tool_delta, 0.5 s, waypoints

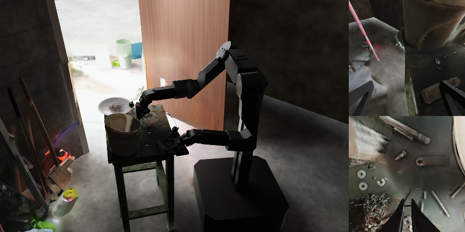R -241 1173 1693, -39 90 -19, -47 -2 88, 10. L -45 1137 1357, -92 38 -6, -8 -2 100, 99. Camera 1211, 0 56 83, 100 0 0

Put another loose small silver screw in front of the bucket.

R501354481531502440495
